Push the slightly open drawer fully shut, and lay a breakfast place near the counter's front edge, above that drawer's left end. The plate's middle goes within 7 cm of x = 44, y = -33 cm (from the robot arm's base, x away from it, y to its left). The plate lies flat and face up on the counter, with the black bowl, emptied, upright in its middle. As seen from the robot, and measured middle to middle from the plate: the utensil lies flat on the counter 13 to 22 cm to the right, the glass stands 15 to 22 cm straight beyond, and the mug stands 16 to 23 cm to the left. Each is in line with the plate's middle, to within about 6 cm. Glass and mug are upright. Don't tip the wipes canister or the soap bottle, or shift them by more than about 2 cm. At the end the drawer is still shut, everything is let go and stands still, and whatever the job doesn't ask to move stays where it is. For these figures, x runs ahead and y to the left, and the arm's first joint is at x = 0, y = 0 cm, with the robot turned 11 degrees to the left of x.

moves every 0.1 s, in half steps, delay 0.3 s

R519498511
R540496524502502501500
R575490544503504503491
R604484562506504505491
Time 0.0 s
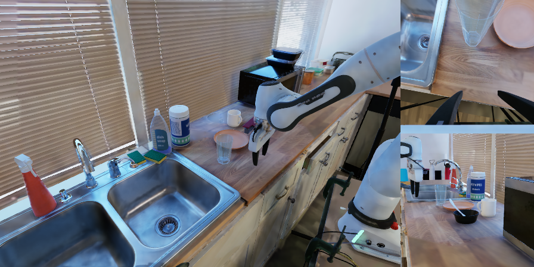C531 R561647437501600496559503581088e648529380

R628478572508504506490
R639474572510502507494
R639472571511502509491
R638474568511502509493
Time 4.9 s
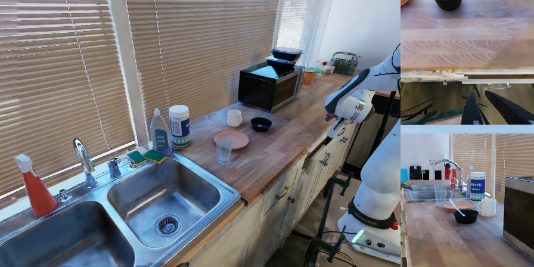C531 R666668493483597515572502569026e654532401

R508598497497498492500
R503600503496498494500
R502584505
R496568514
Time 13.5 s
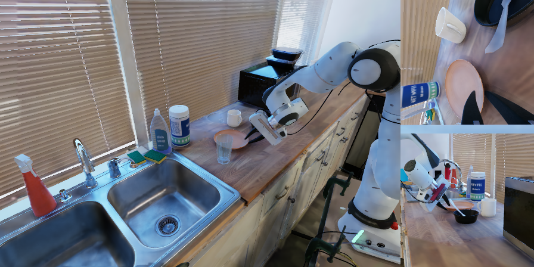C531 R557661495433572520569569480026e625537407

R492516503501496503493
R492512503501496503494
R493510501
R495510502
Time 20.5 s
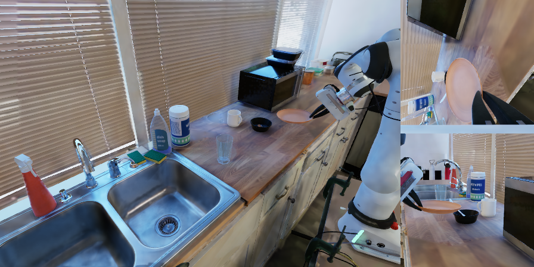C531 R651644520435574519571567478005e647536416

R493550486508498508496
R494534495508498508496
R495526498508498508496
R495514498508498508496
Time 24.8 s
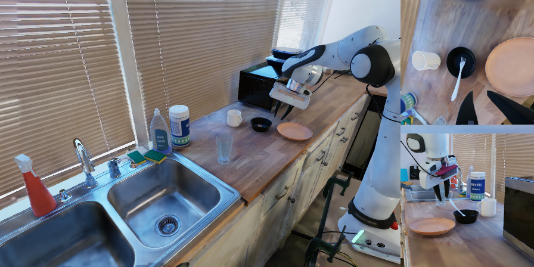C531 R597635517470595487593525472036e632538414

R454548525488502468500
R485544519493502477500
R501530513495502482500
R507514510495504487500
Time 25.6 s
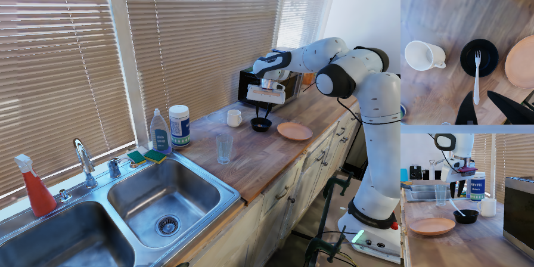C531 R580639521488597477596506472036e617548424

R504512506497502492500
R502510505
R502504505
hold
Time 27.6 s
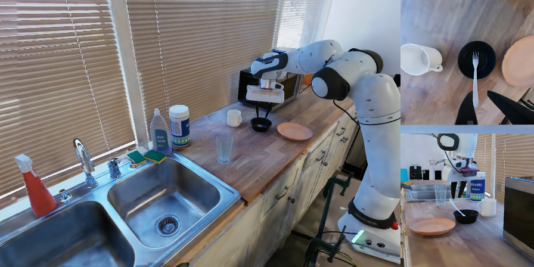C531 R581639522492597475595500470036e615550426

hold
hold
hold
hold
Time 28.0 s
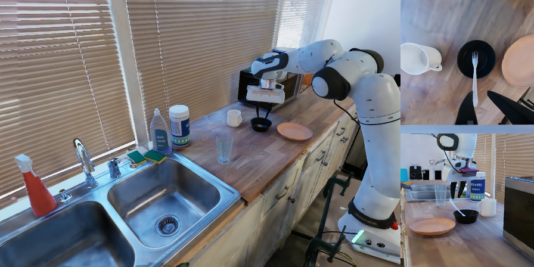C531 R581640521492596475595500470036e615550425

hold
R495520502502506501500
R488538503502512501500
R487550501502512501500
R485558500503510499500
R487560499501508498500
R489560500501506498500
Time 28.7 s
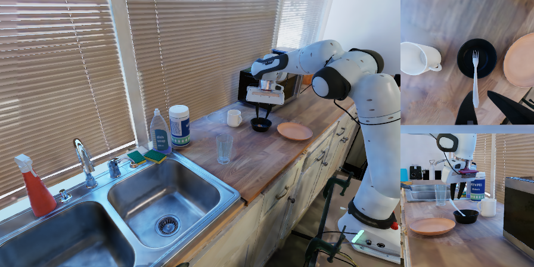C531 R580643521491596475595501468036e615550425

R491558500503506499500
R494554504503504497500
R495540506
R496526509
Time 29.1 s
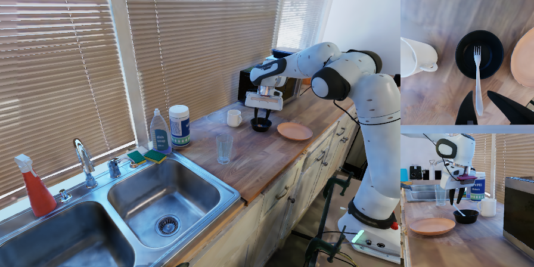C531 R579650518490596474594501466036e614550425

R497514512
R499510513
R499508513503504499493
R499508513503504499493
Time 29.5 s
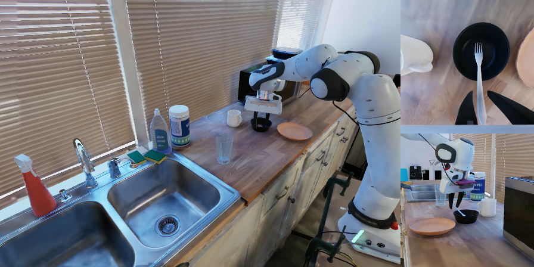C531 R578653517491596475594500466036e613551425

R500508511503504499488
R500506511503504499491
R500506511503504499475
R500506509503504499478
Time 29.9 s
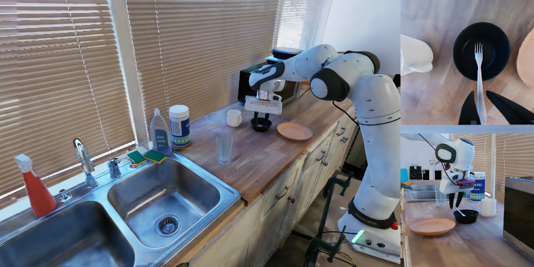C531 R578653517491596475594500466026e613551425

R500506509503502499488
R501506507501502498488
R503504503501500498488
R501488503
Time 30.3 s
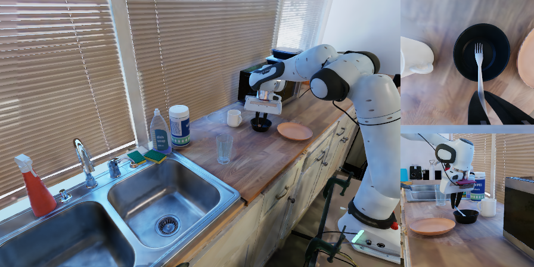C531 R578654518490597476594501465014e613551425

R502470501
R502452501
R502434501
R513420499
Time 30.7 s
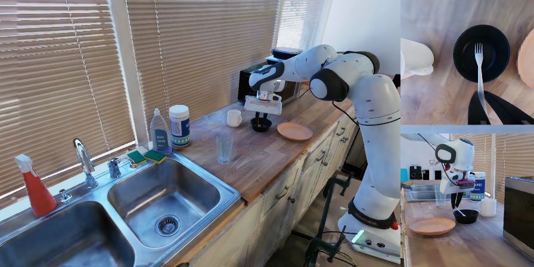C531 R578654519490597476593501464014e613551425

R525414498
R540420498
R547428499
R537448497
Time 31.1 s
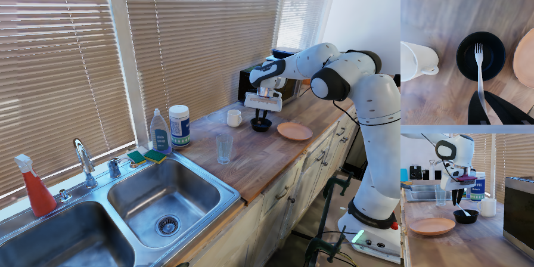C531 R579647520489597478593502464014e614549424

R527464494495496498490
R517474492495496498490
R510480491497494497490
R510480493497494497490
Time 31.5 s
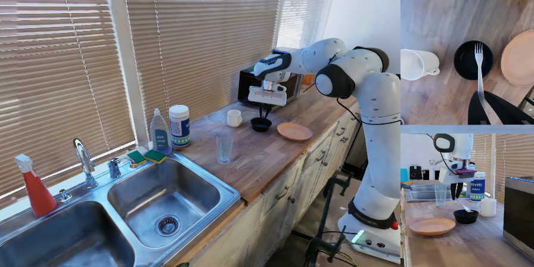C531 R583641521489597478593502463014e617548423

R510480493497494497490
R505482494
R504486495
R502492496
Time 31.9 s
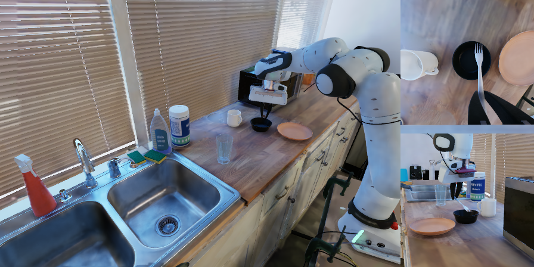C531 R584640521491597477593500464014e617547423

hold
hold
hold
hold
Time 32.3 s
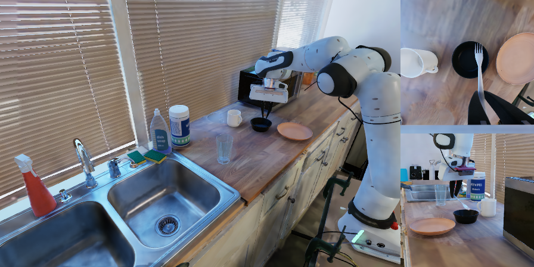C531 R584638520491597476594500465014e618547423

hold
hold
hold
R521498507504494502490
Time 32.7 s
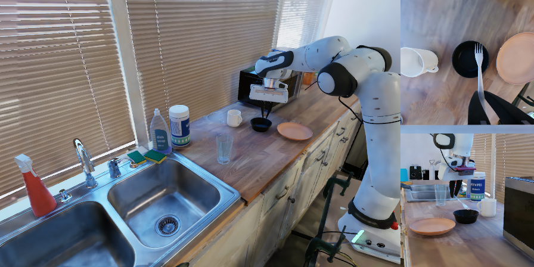C531 R584638520491597476594500465014e618547423

R540494513505486502490
R579492524512474503490
R608492533515466505490
R621498534519460506490
R623506533520458509490
R614514529520456509490
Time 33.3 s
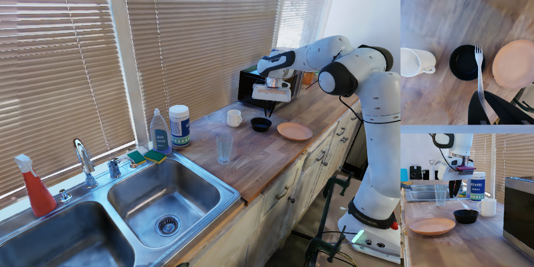C531 R593637523494597478597501475014e621546424

R606520527523454508490
R602528526524452506490
R604530527524450506490
R609534526524450506490
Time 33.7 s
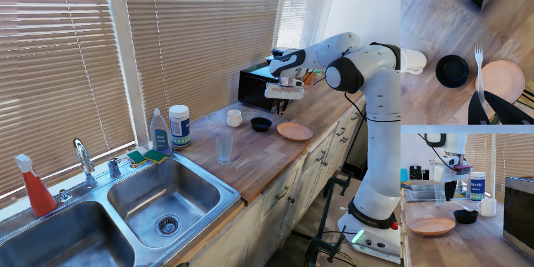C531 R612638529495599485600505497014e626544424

R616536530524450506490
R620538531524450506490
R617540532525452509490
R614540535525452509490
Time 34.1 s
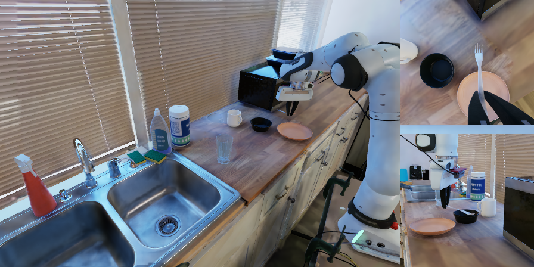C531 R629643534495600494597506523014e631543424

R610542538525452509490
R608544542525452509490
R607548545525452507490
R589548542522460505490
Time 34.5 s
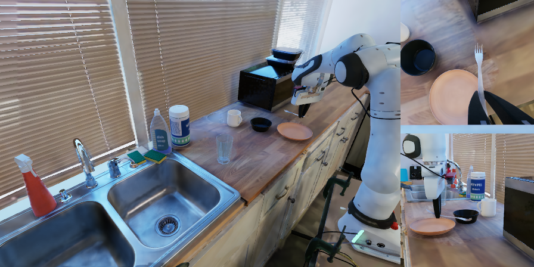C531 R648648538492600502588506547014e636543427

R573546537520466504490
R549552533514478502490
R535560531511488500490
R520558529509494500490
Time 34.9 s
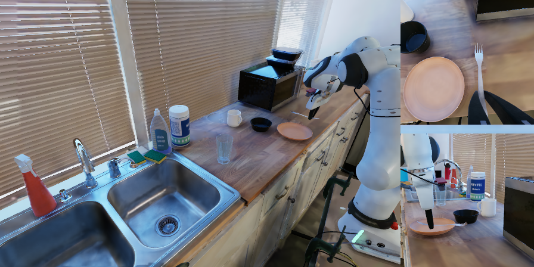C531 R663653541487599509575504566014e640545430

R512556527507498499490
R508548526507500499490
R508540526507500499490
R509526524507502499490
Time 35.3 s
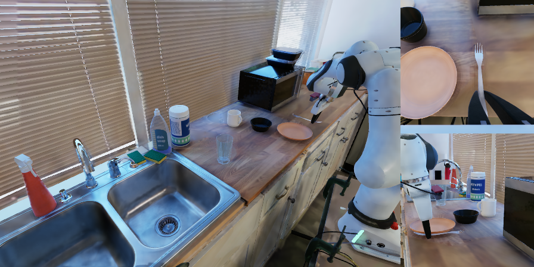C531 R667661542485598510571503570014e642547434

R512516523507502499490
R512510523507502499490
R512506523507502499490
R510506522507502499527
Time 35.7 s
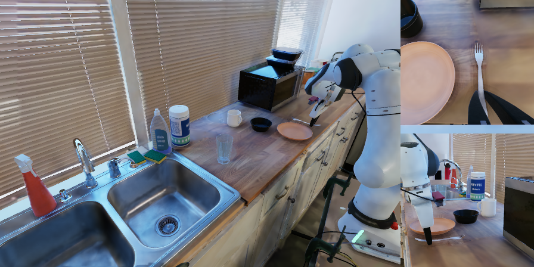C531 R666665542486598510571503571014e641549436

R511508520507502499527
R510508517504500500519
R509508510
R506506507
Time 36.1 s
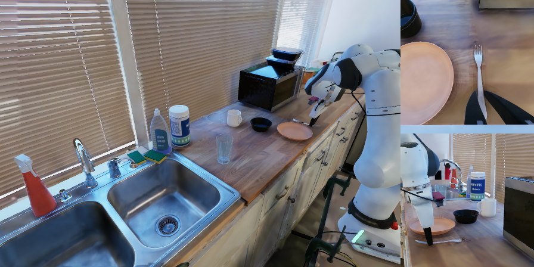C531 R667664544486598512571502570037e641549437

R503502503
hold
hold
hold
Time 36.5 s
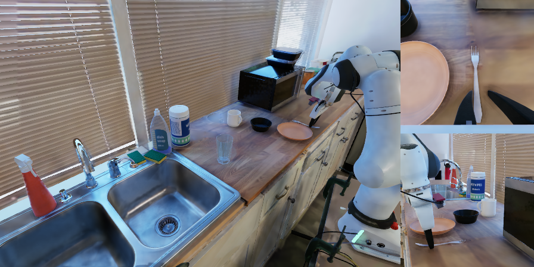C531 R668666545486598513571501570038e641550438

hold
R497498497
R497498497
R497498497
R497498497
R497498497
R497498497
R497498497
R497498497
R497498497
R497498497
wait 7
R500500496
R500502496
R502502496
hold
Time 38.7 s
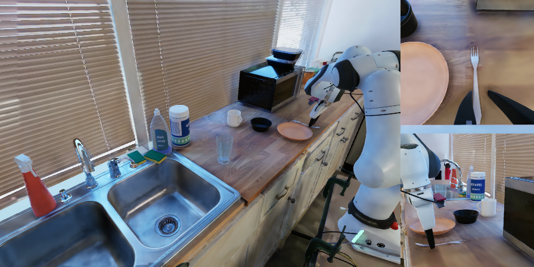C531 R668666545486598513571501570038e641550438

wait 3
R503476497
R508452492
R484430486502502496500
R460418478501502492500
R413434470501502487500
R377456463502504486500
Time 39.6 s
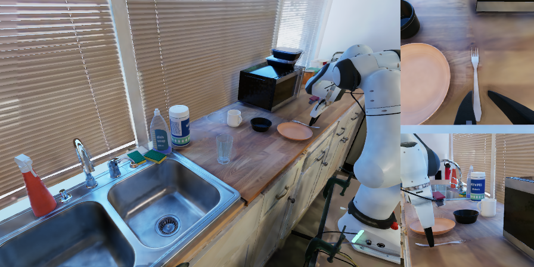C531 R668661545486598513571501571038e641548435

R357474463503504484500
R358486465506504481500
R363488470506506481500
R368486472508506482500
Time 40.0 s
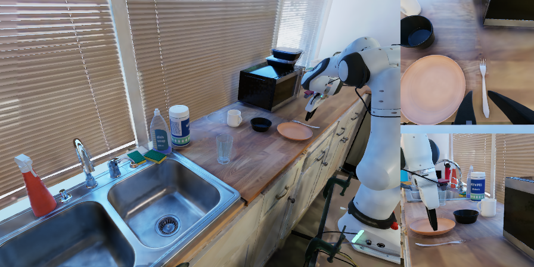C531 R652652541490599513570498571038e638542427

R371482475508506482496
R372478478511506481500
R370478482511506481500
R368478483512506483500
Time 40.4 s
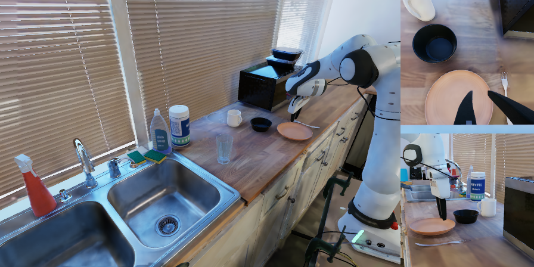C531 R629651535499599513570491571037e634539420

R368480483510506483500
R367480485510506483500
R364478486508506482500
R360478490507506479500
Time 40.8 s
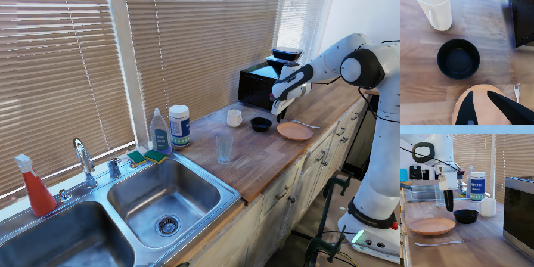C531 R607648530507598517569483570036e629538415

R369488499507506479495
R378500509508506477495
R416522522508506482500
R448536534508506486500
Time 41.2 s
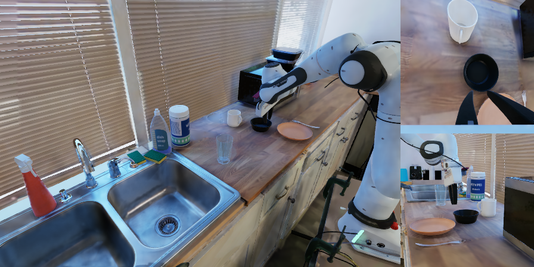C531 R586645523514597518568477569033e624539413

R477532536507506490500
R491522535506504492500
R492510532505504494500
R493502530506504496500
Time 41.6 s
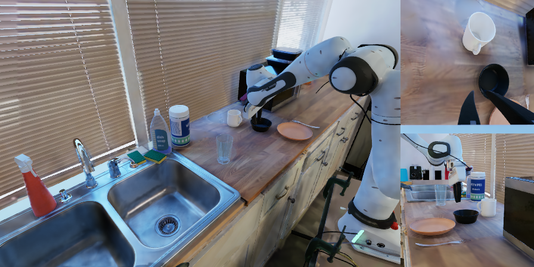C531 R575648522519596519568473569031e618542414

R493502530506504496500
R494502528506504496500
R494504524504502495500
R494506515
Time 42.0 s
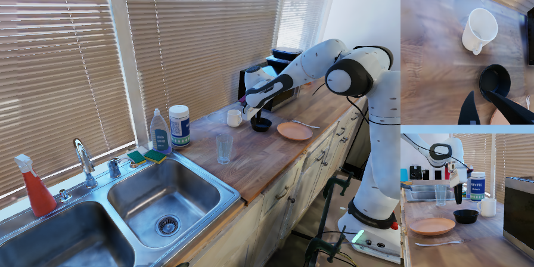C531 R575648523520596520568472568031e616543415

R495506506
hold
hold
R502496496
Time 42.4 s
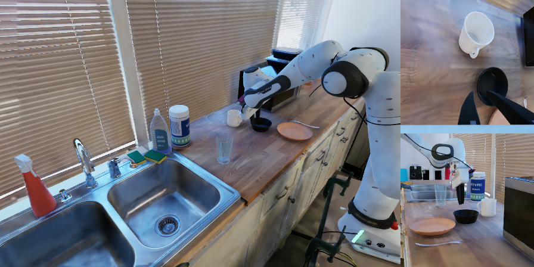C531 R574649526522595522568469567031e614545416

R502496496
R502496496
R502496496
R502498496
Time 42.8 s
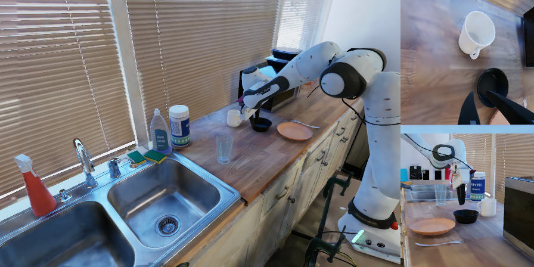C531 R574649526522595521568469567031e614545417

R500498496
R500498496
R500496496
R502496496
R502498496
R502498496
R502500496
R502502496
R502502496
R502502496
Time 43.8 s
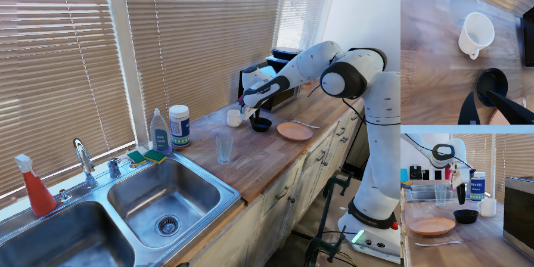C531 R574649526522595521568469567031e614545417

R505522504
R507540514
R509554519
R506564527
R502568529
R500566529
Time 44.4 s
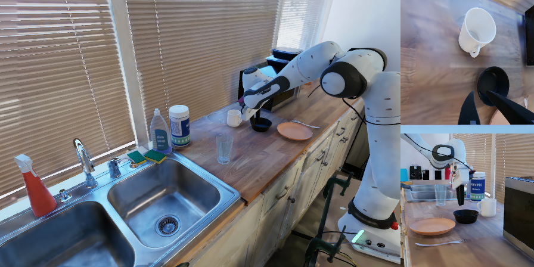C531 R576651526523595520568470567031e614546417

R496548524
R494532519
R491518516502498505493
R490510513502498505493
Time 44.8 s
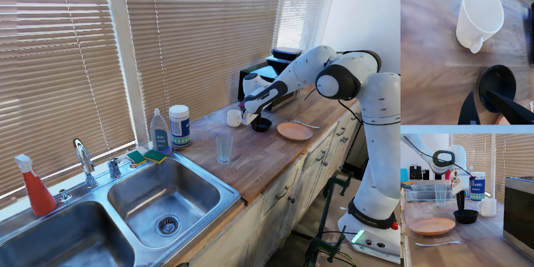C531 R578659527524595520568469567031e612548420

R490510513502498505490
R491508511502498505493
R491508511502498505479
R491508511502498505481
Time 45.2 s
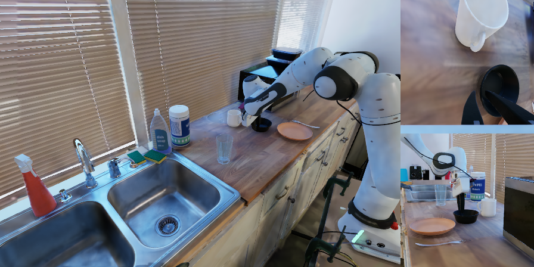C531 R578660528524595520568468567022e611549420

R491510511502498505494
R491512509500498504495
R491512509500498504495
R492512508
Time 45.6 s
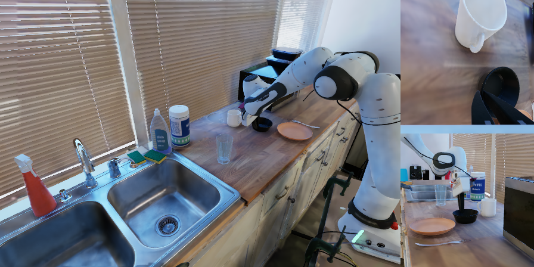C531 R578659528524595521568468567006e612549420

R498496505
R505480502
R513460499
R522442495
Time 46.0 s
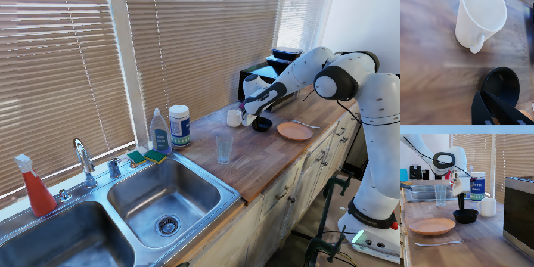C531 R578659528523595521568469567006e612548420

R531434490
R539432482
R532450482
R525468483
R517482486
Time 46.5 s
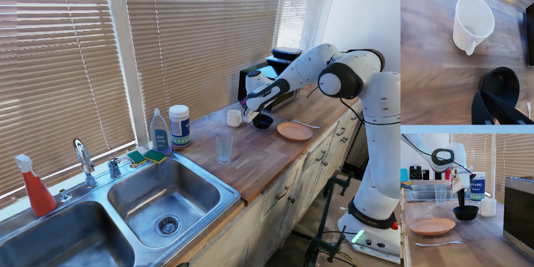C531 R580652529521595522568470567006e615546418

R515492491
R511492494
R511492494
R509490495
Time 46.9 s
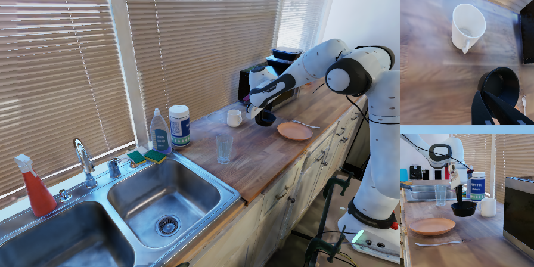C531 R582649527520596521569471567006e618543416

R506492496
R503494497
hold
hold
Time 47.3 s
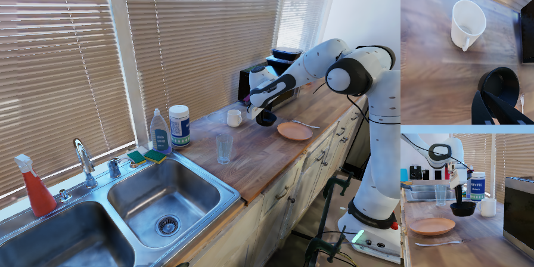C531 R583648527522595521568470567006e618543416

hold
hold
hold
hold
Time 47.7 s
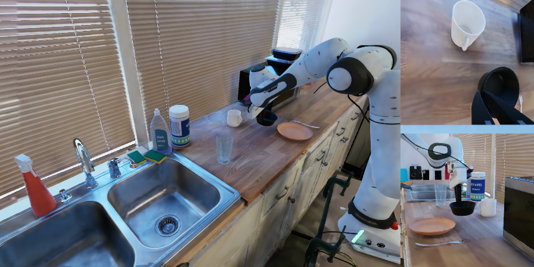C531 R583648527522595521567470567006e619542415

R518500495
R539500487
R573498473
R598496462
R614496454
R622494447504500506495
R621496444503500508496
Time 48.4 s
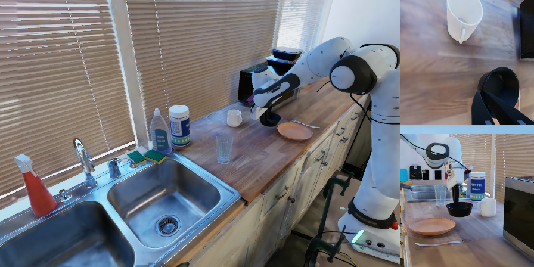C531 R592648524525595520567468567006e623540414

R617496443503500508496
R596502451504500511496
R579508461505500509496
R548524475505500509496
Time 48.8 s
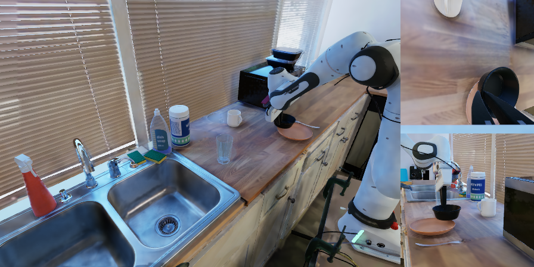C531 R612648517526595519567468567006e634535408

R525540487506500507496
R509542500506500507496
R501540507505500504496
R502532516
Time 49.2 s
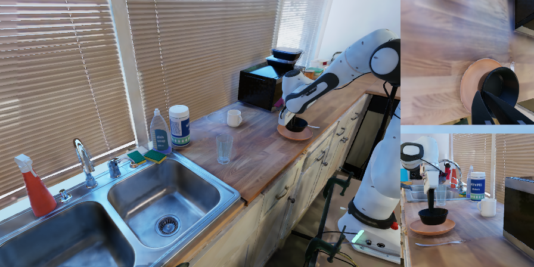C531 R623652511523595519567470567006e642532404

R501530522506502501496
R502522525506502501496
R502514525506504501496
R502508525505504502496
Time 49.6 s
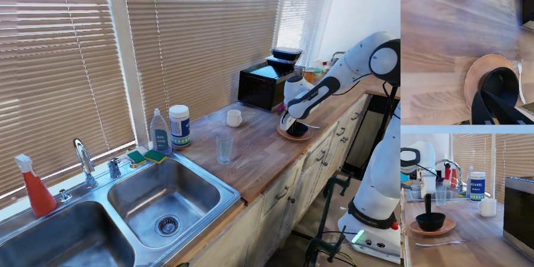C531 R623656509522596519567471568006e642532405

R502506525505504502496
R502506525505504502529
R503506523505504502529
R502506521504504502519
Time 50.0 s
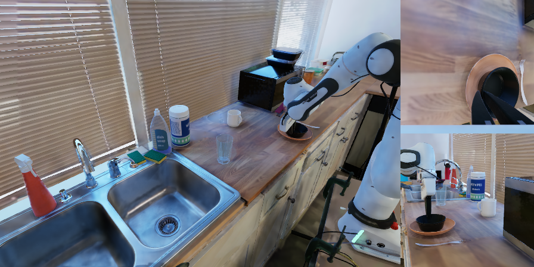C531 R622657509522596519567471569006e641533406

R500504515
R495500511
R494498508
R494496504
